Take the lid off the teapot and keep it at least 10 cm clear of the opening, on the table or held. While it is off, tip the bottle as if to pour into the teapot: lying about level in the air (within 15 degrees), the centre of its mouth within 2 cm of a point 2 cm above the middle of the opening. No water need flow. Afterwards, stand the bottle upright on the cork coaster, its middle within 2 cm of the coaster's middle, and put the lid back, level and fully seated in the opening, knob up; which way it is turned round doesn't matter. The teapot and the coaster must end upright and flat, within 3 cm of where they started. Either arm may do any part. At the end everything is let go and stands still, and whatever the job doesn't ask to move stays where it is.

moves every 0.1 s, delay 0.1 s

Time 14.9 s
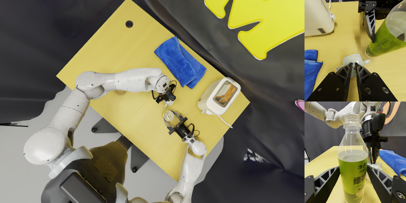C586 R519702244432515572573500569063e530666131 L524708268533589468430500428007e424647278

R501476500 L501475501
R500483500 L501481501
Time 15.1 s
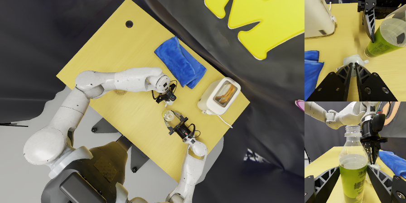C586 R519698244432515572573501568062e531665130 L524704268533589468430500428007e424646278

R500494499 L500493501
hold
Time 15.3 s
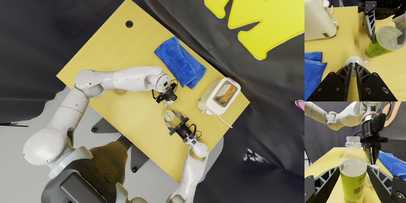C586 R519695245432515572573500569062e532664129 L524701268534589468430500428007e424645279

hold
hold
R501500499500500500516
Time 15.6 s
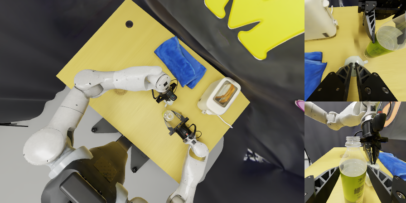C586 R519695244432515572573500568062e532664129 L524701268534589468430500428007e424645279

R500500499500500500516
R500500500500500500512
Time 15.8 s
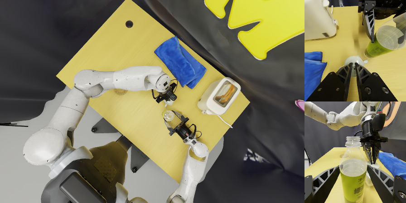C586 R519695244432515572573500568071e532664129 L524701268534589468430500428007e424645279

hold
hold
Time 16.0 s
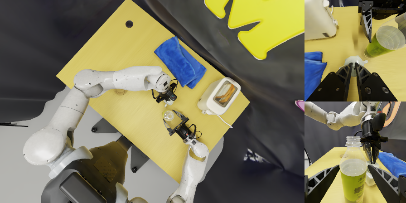C586 R519695244432515572573500568078e532664129 L524701268534588468430500428007e424645279

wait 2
R500506500
R500511500
